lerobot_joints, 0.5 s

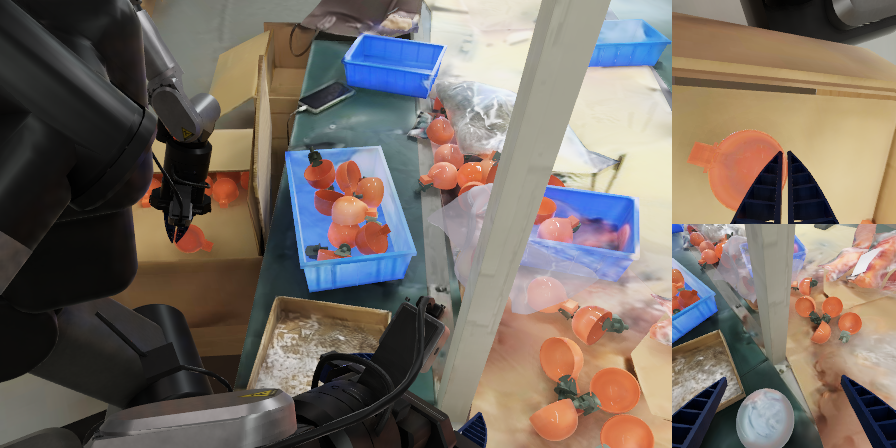R joints 47 -37 -46 -125 75 -59 33, 241 -405 259, 74 33 -59, 41 -91 0, 102. L joints -38 62 -90 -87 -103 -46 -22, 125 318 -78, -34 -6 -94, -91 27 31, 4. Camera 14 -645 774, 34 66 -67, 89 -46 0
{"right_j1.pos": 46.7, "right_j2.pos": -36.6, "right_j3.pos": -46.4, "right_j4.pos": -124.9, "right_j5.pos": 75.4, "right_j6.pos": -58.7, "right_j7.pos": 33.0, "right_grip.pos": 100, "left_j1.pos": -37.9, "left_j2.pos": 62.1, "left_j3.pos": -90.4, "left_j4.pos": -87.2, "left_j5.pos": -103.3, "left_j6.pos": -45.7, "left_j7.pos": -21.6, "left_grip.pos": 4}

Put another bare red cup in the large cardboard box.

{"right_j1.pos": 46.7, "right_j2.pos": -36.6, "right_j3.pos": -46.4, "right_j4.pos": -124.9, "right_j5.pos": 75.4, "right_j6.pos": -58.7, "right_j7.pos": 33.0, "right_grip.pos": 100, "left_j1.pos": -37.8, "left_j2.pos": 61.9, "left_j3.pos": -90.5, "left_j4.pos": -87.0, "left_j5.pos": -103.2, "left_j6.pos": -45.5, "left_j7.pos": -21.5, "left_grip.pos": 26}
